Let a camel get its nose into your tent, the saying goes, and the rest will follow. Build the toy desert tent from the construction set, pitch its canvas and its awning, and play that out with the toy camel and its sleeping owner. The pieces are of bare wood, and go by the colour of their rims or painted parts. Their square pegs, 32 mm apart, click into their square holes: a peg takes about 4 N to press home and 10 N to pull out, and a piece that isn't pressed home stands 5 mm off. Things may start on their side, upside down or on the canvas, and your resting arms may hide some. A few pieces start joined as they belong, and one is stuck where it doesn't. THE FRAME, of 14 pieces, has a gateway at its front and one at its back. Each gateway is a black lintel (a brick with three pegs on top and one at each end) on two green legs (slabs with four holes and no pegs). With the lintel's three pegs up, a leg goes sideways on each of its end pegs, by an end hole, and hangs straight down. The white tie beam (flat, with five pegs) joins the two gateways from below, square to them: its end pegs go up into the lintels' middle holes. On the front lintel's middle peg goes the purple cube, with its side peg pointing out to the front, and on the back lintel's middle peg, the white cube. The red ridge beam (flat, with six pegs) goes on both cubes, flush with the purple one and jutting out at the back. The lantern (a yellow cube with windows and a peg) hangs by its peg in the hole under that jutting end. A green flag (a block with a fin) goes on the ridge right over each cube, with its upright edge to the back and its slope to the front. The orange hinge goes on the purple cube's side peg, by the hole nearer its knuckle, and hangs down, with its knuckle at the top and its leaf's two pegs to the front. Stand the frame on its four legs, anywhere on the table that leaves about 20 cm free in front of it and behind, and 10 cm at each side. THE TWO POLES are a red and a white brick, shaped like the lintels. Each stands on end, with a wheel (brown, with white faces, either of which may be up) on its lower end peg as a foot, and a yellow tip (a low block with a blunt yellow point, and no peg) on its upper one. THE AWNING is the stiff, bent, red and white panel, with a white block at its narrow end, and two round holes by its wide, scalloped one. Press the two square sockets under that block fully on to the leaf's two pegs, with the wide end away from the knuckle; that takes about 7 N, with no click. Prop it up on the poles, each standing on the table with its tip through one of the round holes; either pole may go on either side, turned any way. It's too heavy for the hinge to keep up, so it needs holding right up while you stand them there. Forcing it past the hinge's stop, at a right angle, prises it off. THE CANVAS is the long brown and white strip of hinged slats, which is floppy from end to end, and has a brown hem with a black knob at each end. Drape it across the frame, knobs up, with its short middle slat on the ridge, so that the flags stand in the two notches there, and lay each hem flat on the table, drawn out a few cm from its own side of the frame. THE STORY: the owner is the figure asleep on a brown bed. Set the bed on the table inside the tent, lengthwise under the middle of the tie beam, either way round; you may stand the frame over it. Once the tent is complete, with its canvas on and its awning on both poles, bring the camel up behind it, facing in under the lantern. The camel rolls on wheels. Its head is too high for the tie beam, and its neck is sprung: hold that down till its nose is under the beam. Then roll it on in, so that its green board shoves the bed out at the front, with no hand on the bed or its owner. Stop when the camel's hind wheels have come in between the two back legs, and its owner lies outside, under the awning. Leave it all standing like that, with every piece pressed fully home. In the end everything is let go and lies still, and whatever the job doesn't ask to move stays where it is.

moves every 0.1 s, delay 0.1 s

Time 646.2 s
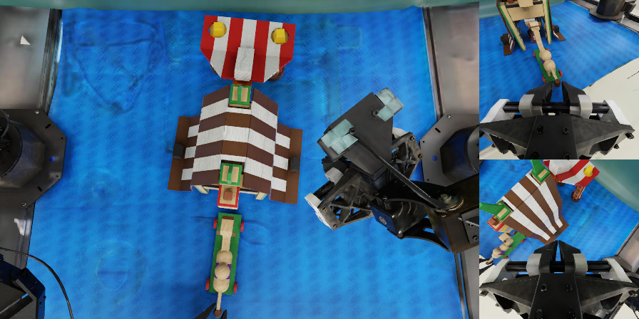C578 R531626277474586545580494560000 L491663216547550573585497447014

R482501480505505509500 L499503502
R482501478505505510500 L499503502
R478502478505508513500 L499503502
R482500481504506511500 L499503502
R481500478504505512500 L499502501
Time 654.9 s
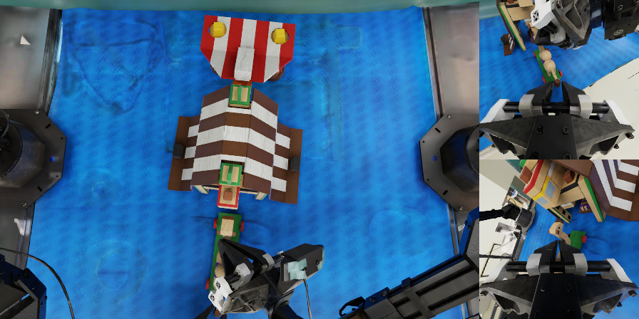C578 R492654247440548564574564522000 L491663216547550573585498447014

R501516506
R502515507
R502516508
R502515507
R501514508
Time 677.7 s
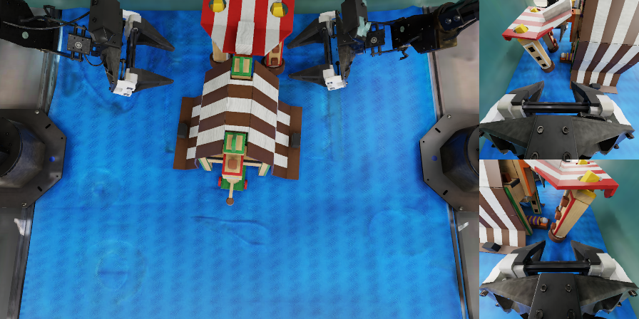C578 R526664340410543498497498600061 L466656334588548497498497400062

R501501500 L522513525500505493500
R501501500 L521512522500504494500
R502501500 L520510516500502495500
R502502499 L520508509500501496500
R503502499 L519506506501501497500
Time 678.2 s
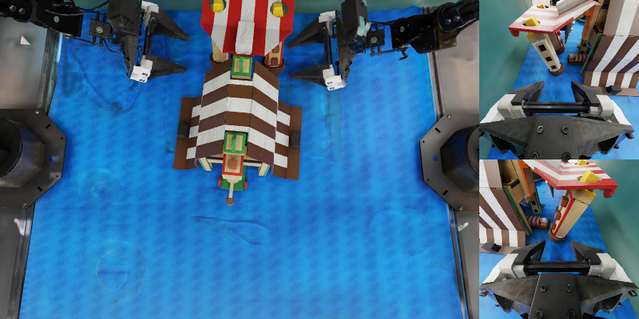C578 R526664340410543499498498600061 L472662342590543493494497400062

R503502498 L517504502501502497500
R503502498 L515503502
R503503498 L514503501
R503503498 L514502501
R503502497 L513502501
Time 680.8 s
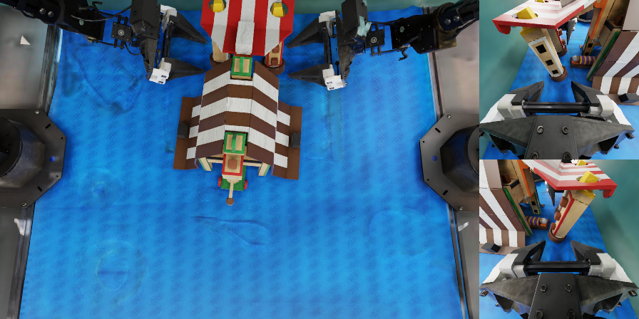C578 R526664340410543499498498600061 L480665342591542492492498400062

R503503497
R503502497
R503502498
R503502498
R503502498
R503502497
R503502497
R503502498
R502501499
R502501499
R502502498
R503502498
R503502498
R503502498
R502501499
R502501498
R502501499
R502501499
R493503499 L508502500
R486506498499500499500 L516504499
R487505498 L514504498
R484504498 L514504497
R485503500 L513503500
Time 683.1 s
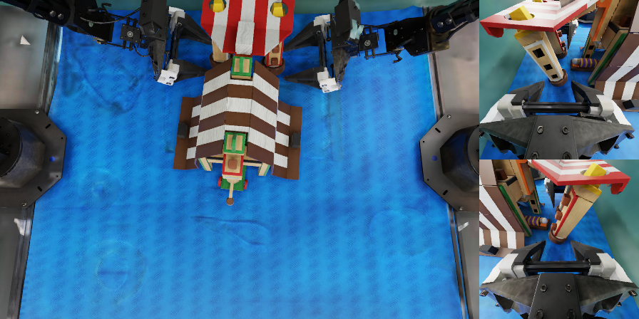C578 R523666340410544499498499600061 L484666342591541492492498400062

R485503500 L513503500
R486501499 L511503499
R488501500 L510503499
R488501499 L509502500
R489501500 L508502500
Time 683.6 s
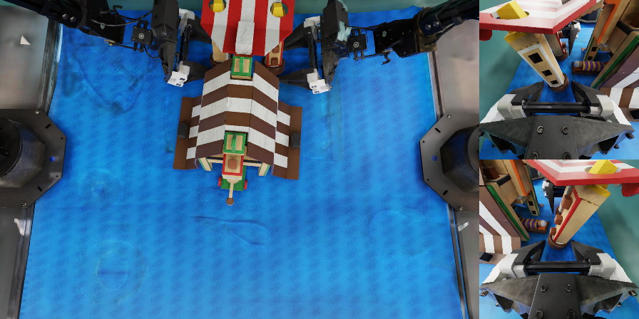C578 R519667340410544499498499600061 L489668341591541492492498400062

R489501500 L507502500
R490501500500499500500 L508502500500501501500
R492500499 L506501499
R494499499 L503500500
R496498500
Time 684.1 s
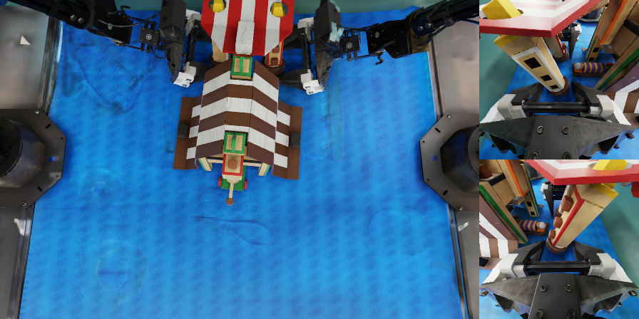C578 R516668339410544498498500600061 L492668341590542491491499400062

R496498500
R496498500
R496499499
R496498499
R497498500
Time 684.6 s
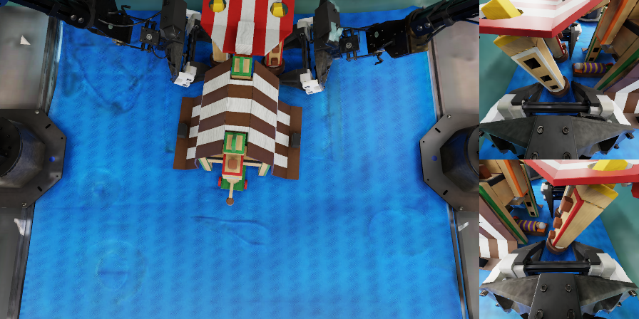C578 R516668340410544498498500600061 L492668342590542491491498400062

R497498500
R497498500
R497499499
R497498500
R497498499
R498499499
R497499500
R497499499
R498499499
R498499499
R498499500
R498499502 L500500502499499499500
R497499505 L500500505
R498499508 L500500507500498500500
R498499510 L499500509500497500500
R500500509 L498501507
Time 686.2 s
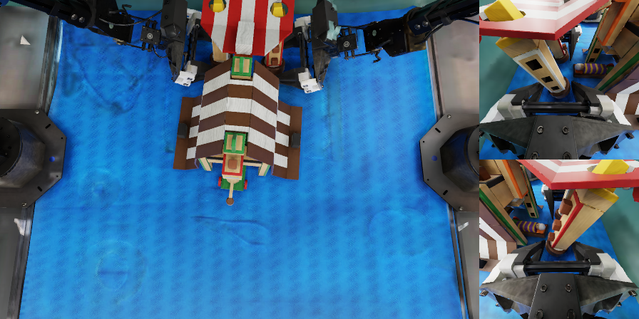C578 R515668340410544497496500600061 L492668342591542492492498400062

R501500510 L499501508
R501500511 L498501511
R500499513501502501500 L498501513499497500500
R501499514 L497501513499496500500
R501498511 L497502510500497500500
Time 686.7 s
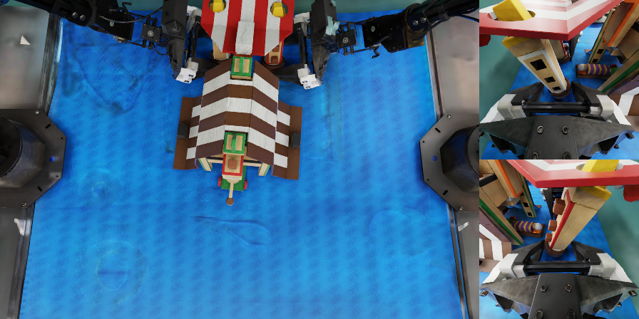C578 R515668343410544497497500600062 L492668345591541493493498400062

R501499509 L497502507
R500499507 L498501506
R500498506 L498501506
R500498505 L497502506
R501499505 L497502506
R501497506 L498501505
R501499505 L498501505
R500497505 L498501505
R501498505 L498501505
R501498505 L498501505
R500497506 L498501504
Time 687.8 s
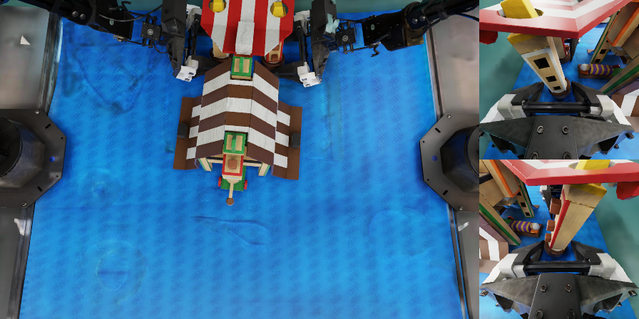C578 R515668344410544498497500600062 L492669346591541494495497400062

R501498505 L499500502
R501498505
R501498505
R501498505
R501498505
R500498505
R499498503
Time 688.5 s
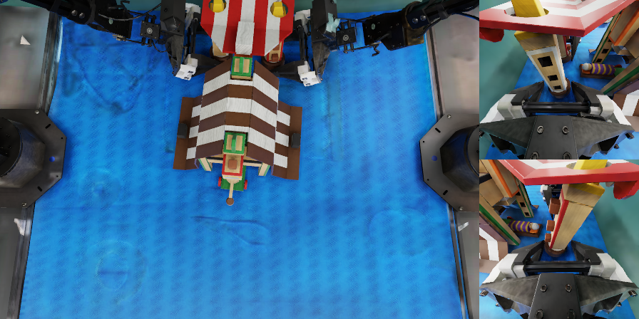C578 R515668345410543498498499600062 L492669346591541495496498400062

hold
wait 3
R499499503 L500500503
R499499505 L500501504500499500500
R500501507499501500500 L499501507
R501502508 L499501509499498500500
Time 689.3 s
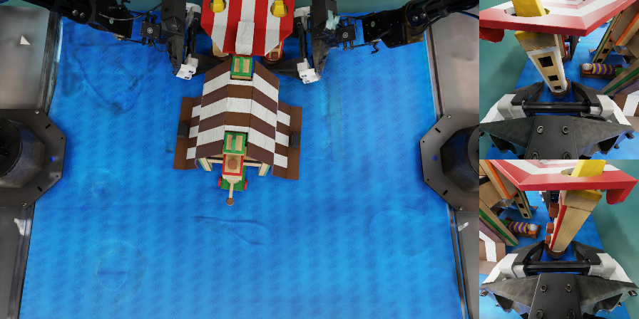C578 R514667346410543499498499600062 L492669347591541495496498400062

R501502509 L499500510
R502502509 L499500509499498500500
R501502509 L499501508
R501503508500501499500 L499500509500498500500
R501502509 L499500509
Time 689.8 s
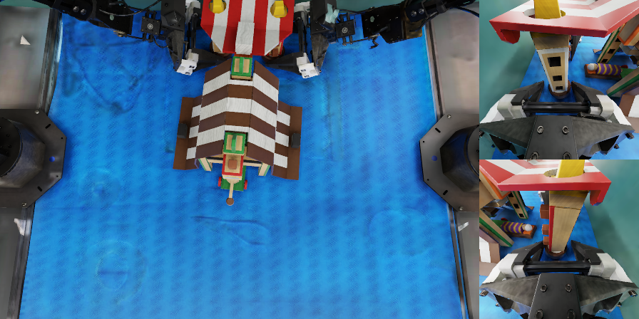C578 R514668350410543499499499600062 L492669350591541497498498400062

R501502508 L499501508500498500500
R501501505 L499501506
R501502503 L499500504
R501502501 L499500503
R501502501 L499500502
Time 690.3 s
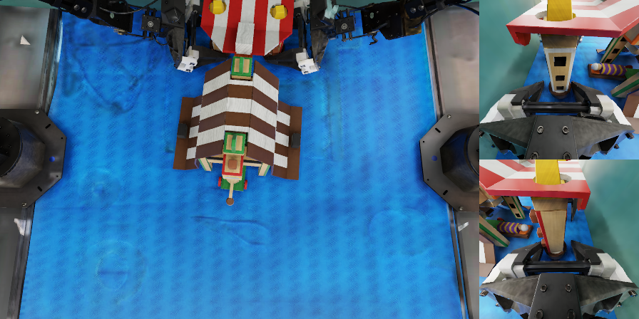C578 R514668351410543500499499600062 L492669352591541499499498400062

R501502501 L499500502
L499500502
R501502501 L499500502
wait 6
L500499501
L500499502
L500499502
hold
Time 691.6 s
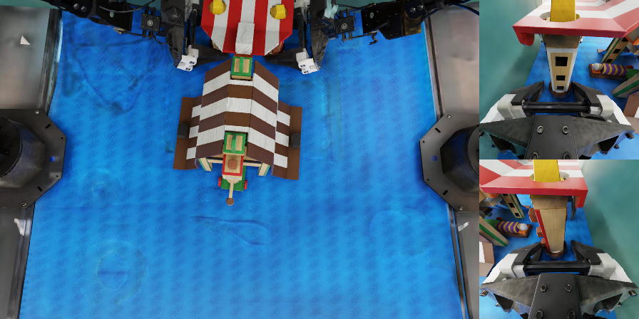C578 R515668352410544500499499600062 L491669353591541499499498400062

R501500497 L499499499
R502500495 L498500496
R502500495 L499500496
R502500495 L498500496
R501499496 L498500496
R501499495 L498501495
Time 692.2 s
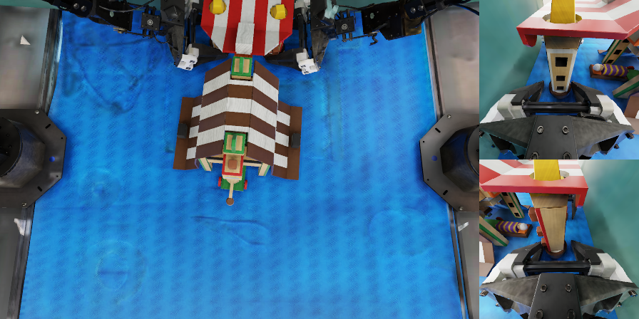C578 R515668352410544500500499600062 L491669353591541499500497400062

R501499496 L498501495
R501499495 L498501495
R501499496 L498501495
R501499496 L498501496
R501499496 L499500496
R501499495 L499499497
R501499496 L500499497
R500498497 L500499497
R500498496 L500499497
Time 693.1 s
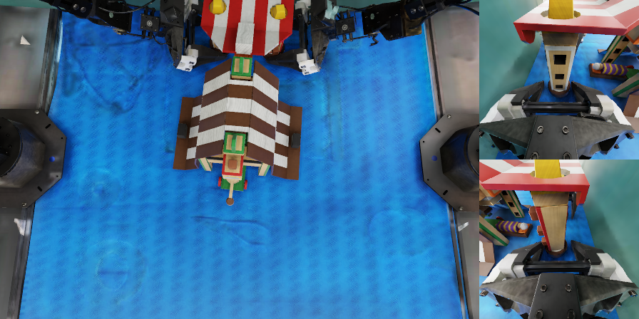C578 R515669351410544500500500600062 L491670353591541499500497400062

R500498497 L500499497
R500498496 L500499497
R500498497 L500499498
R500498497 L500498498
R500498497 L500498499
R500498497 L501498499
R500498497 L501498500
R500498496 L501497500
R500498497 L501497500
R500498497 L501497500
R505493498 L495493501
R511488499502500502500 L490487502502500498500
R518488500 L483488502
R523490500 L478492502
